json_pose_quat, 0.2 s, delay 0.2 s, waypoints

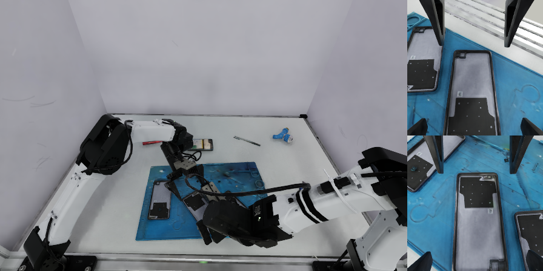R 142 -22 60, 57 41 -72, 60 -80 2, 92. L 234 46 54, -66 -49 -57, -60 80 1, 93. Camera -168 5 656, 76 1 -65, 2 -100 1
{"right": {"position": [0.142, -0.022, 0.060], "rotation": [0.110, -0.878, -0.295, -0.361], "gripper": 0.092}, "left": {"position": [0.234, 0.046, 0.054], "rotation": [0.442, 0.283, -0.839, 0.142], "gripper": 0.093}}

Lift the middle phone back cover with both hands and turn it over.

{"right": {"position": [0.150, -0.014, 0.027], "rotation": [0.128, -0.874, -0.293, -0.367], "gripper": 0.088}, "left": {"position": [0.232, 0.042, 0.019], "rotation": [0.437, 0.280, -0.843, 0.138]}}
